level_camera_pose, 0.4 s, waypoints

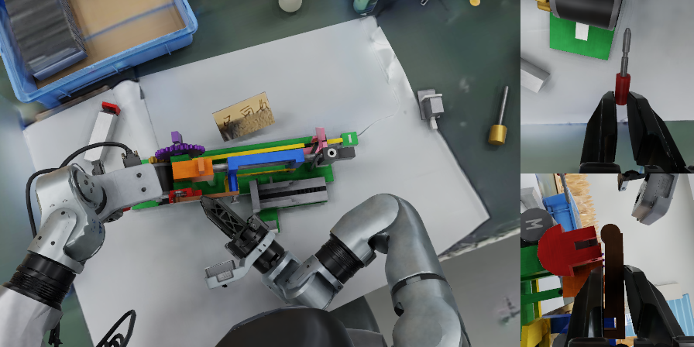R -77 690 81, -74 -13 66, 20 -98 4, 16. L -217 715 72, 4 100 -2, 34 -3 -94, 10. Camera 824, 0 98 18, 100 0 0
R481673270426487566520402504016 L446679268504600498534497406010

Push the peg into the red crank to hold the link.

R481673270426487566520402504000 L453676271503600500514500401000
